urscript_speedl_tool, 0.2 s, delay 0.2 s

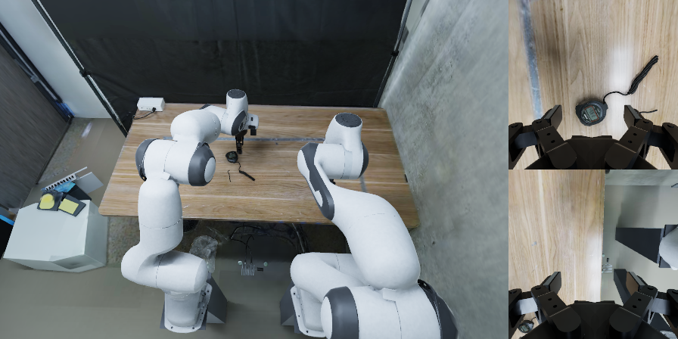R 249 874 508, 0 100 -1, -3 -1 -100, 85. L -74 1062 823, 0 100 0, -3 0 -100, 81. Camera 1175, -1 84 54, 100 1 0

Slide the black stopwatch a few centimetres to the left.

speedl(in_tool([0.000, 0.000, 0.000, 0.00, 0.00, 0.00]), a=5) # right
rq_move(0) # right
speedl(in_tool([-0.001, 0.002, -0.002, 0.00, 0.00, 0.00]), a=5) # left
rq_move(0) # left
